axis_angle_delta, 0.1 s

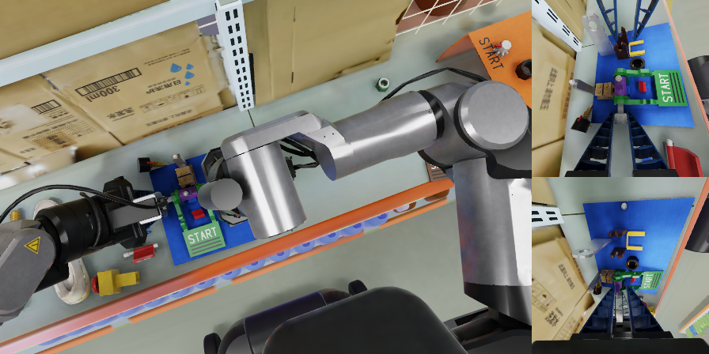R 345 61 105, 21 25 -94, -98 3 -21, 19. L 368 164 46, 15 -64 -76, -98 1 -20, 20. Camera 205 11 846, 18 -6 -98, -33 -94 0

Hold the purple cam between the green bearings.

right rotation: -0.09 -0.96 0.25 0.1; gripper: 1.9
left position: 0.0 -1.0 0.1; rotation: -0.72 -0.33 -0.61 0.7; gripper: 0.0
